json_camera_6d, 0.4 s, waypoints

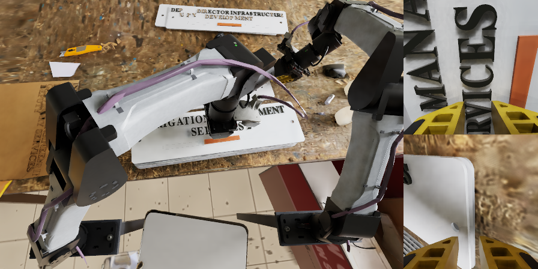R 246 -187 647, -59 39 70, 79 11 60, 17. L 41 -18 522, -4 38 92, 14 92 -37, 22. Camera 554, 2 -36 -93
{"right": {"position": [0.246, -0.187, 0.647], "rotation": [-0.159, -0.913, 0.375, 0.790, 0.110, 0.604], "gripper": 0.017}, "left": {"position": [0.041, -0.018, 0.522], "rotation": [0.989, -0.117, 0.092, 0.143, 0.917, -0.373], "gripper": 0.022}}

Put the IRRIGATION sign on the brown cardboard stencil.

{"right": {"position": [0.246, -0.187, 0.647], "rotation": [-0.159, -0.913, 0.375, 0.790, 0.110, 0.603], "gripper": 0.018}, "left": {"position": [-0.064, -0.042, 0.517], "rotation": [0.829, -0.510, 0.232, 0.559, 0.775, -0.294], "gripper": 0.008}}
